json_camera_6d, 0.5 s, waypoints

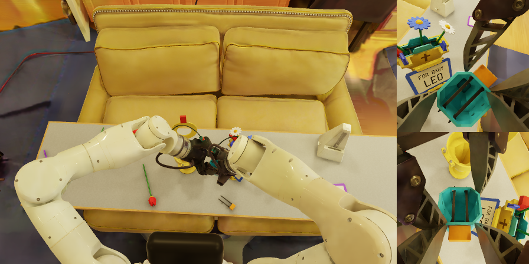R 91 128 1020, -17 22 96, 46 -84 27, 33. L 59 120 1044, 69 39 62, 18 73 -66, 62. Camera 1450, -1 -46 -89
{"right": {"position": [0.091, 0.128, 1.020], "rotation": [-0.871, -0.490, -0.041, 0.463, -0.845, 0.269], "gripper": 0.033}, "left": {"position": [0.059, 0.120, 1.044], "rotation": [0.705, -0.564, -0.430, 0.180, 0.729, -0.660], "gripper": 0.062}}

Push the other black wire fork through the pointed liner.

{"right": {"position": [0.108, 0.138, 1.012], "rotation": [-0.862, -0.492, -0.121, 0.440, -0.845, 0.304], "gripper": 0.033}, "left": {"position": [0.059, 0.120, 1.044], "rotation": [0.706, -0.563, -0.431, 0.179, 0.730, -0.660], "gripper": 0.021}}
